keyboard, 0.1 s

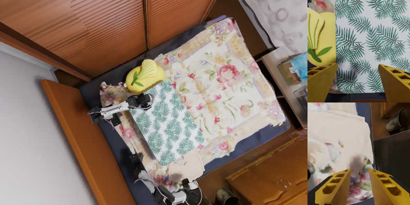R 325 1298 -671, 33 94 -8, 37 -21 -90, 37. L -56 1130 96, 38 91 14, 51 -8 -85, 87. Camera 1542, 0 100 7, 100 0 0

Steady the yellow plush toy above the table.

R> a2 r7 w5 q1 L> a4 f2 w9 z6
